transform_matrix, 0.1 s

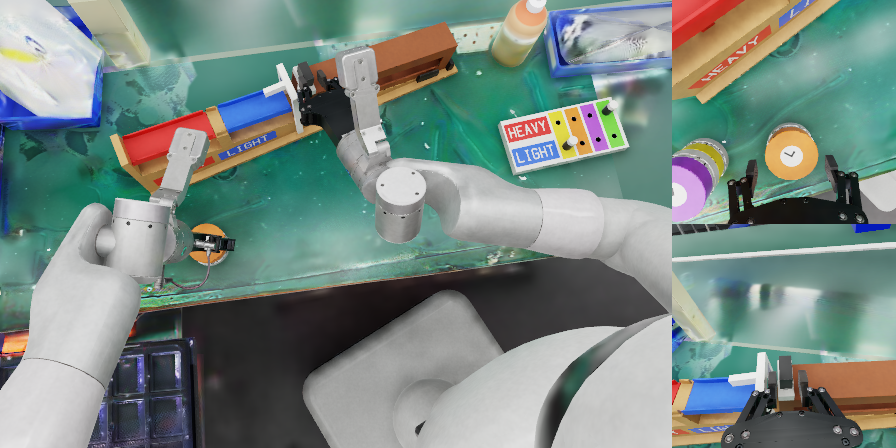R 542 -57 154, 93 -7 -37, -13 -98 -14, 22. L 452 205 68, 16 -13 -98, -64 -77 0, 71. Camera 192 124 948, 19 -12 -97, -53 -85 0
right matrix: 0.352 -0.132 0.927 0.542 -0.179 -0.981 -0.071 -0.057 0.919 -0.141 -0.369 0.154; gripper: 0.022
left matrix: 0.751 -0.641 0.156 0.452 -0.627 -0.767 -0.132 0.205 0.205 0.001 -0.979 0.068; gripper: 0.071

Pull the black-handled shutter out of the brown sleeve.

right matrix: 0.356 -0.133 0.925 0.549 -0.183 -0.981 -0.071 -0.057 0.917 -0.144 -0.373 0.150
left matrix: 0.751 -0.642 0.157 0.452 -0.628 -0.767 -0.133 0.205 0.205 0.001 -0.979 0.068
